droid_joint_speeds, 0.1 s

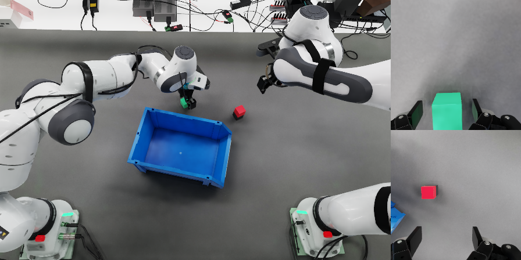R joints 13 -6 10 -129 1 122 -1, 457 -324 251, 0 0 -100, 42 -91 0, 73. L joints -34 54 -14 -77 14 129 8, 527 8 17, 0 0 -100, -86 -50 0, 74. Camera -58 -3 1037, 39 -3 -92, -1 -100 3

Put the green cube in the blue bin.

[0.00, 0.00, 0.00, 0.00, 0.00, 0.00, 0.00, 0.18, 0.01, -0.05, -0.01, -0.02, 0.00, -0.02, 0.00, 0.17]
